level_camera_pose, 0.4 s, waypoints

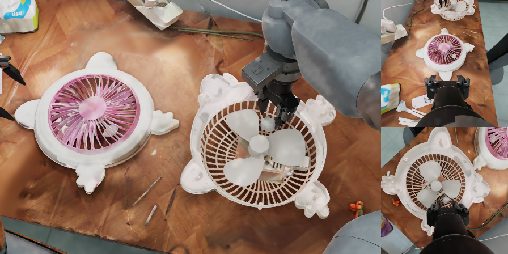R 164 935 537, 0 100 0, -62 0 78, 41. L -360 927 576, 43 90 -4, -11 0 -99, 86. Camera 986, 0 87 48, 100 0 0
R541734384500600500438500578041 L410732394543590496489500401086

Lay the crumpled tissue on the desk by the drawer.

R541738384500600500439500579000
